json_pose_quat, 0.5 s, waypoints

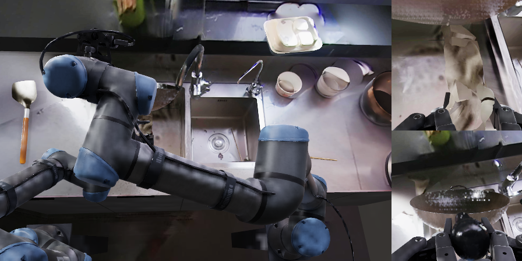R 447 159 677, 55 -9 -83, -16 -99 0, 36. L 386 99 329, 50 -31 -81, -15 -95 27, 40. Camera 0 0 1396, 36 -9 -93, -4 -100 8
{"right": {"position": [0.447, 0.159, 0.677], "rotation": [0.023, 0.953, -0.076, 0.291], "gripper": 0.036}, "left": {"position": [0.386, 0.099, 0.329], "rotation": [0.152, 0.951, -0.036, 0.267], "gripper": 0.040}}

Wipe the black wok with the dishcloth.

{"right": {"gripper": 0.000}, "left": {"position": [0.387, 0.129, 0.326], "rotation": [0.085, 0.956, -0.055, 0.274], "gripper": 0.002}}
